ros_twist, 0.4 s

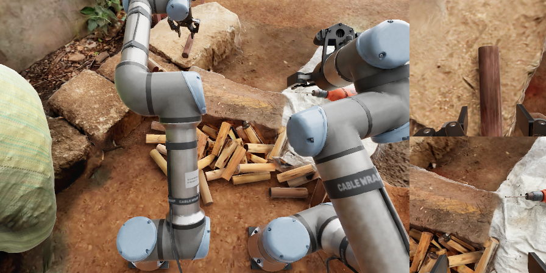R 377 -273 440, 50 -1 -87, 0 -100 1, 88. L 872 109 230, 18 -4 -98, -19 -98 1, 57. Camera -96 20 964, 50 0 -86, 0 -100 0

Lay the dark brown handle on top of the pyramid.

right_twist: {linear: {x: 0.000, y: 0.000, z: 0.000}, angular: {x: 0.00, y: 0.00, z: 0.00}}
right_gripper: {position: 0.088}
left_twist: {linear: {x: 0.001, y: 0.000, z: -0.018}, angular: {x: 0.00, y: 0.00, z: 0.00}}
left_gripper: {position: 0.057}
